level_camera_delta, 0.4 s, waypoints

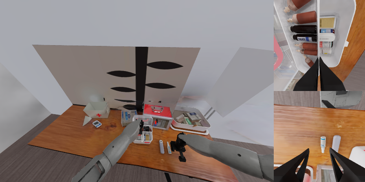R 355 851 260, 0 100 -4, -100 1 9, 59. L 23 825 415, 1 99 16, -5 16 -99, 2. Base. Camera 975, 0 58 81, 100 0 0

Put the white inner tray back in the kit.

R500500500500500500501 L491527509500500500498
